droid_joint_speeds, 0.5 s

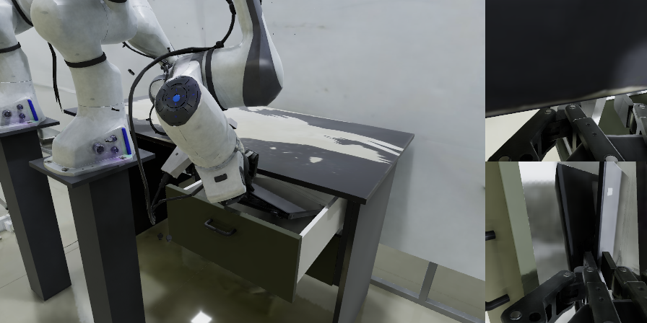R joints -81 27 -18 -136 64 122 -60, 65 -661 325, 67 11 -73, 74 -12 66, 13. L joints -47 67 -36 -87 24 160 95, 113 -497 270, -27 -35 -90, 10 -94 34, 40. Camera -475 -1017 665, 76 52 -39, 57 -82 3

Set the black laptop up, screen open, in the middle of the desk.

[0.00, 0.00, 0.00, 0.00, 0.00, 0.00, -0.01, 0.95, 0.30, -0.33, -0.16, -0.37, -0.03, -0.05, 0.03, 0.54]
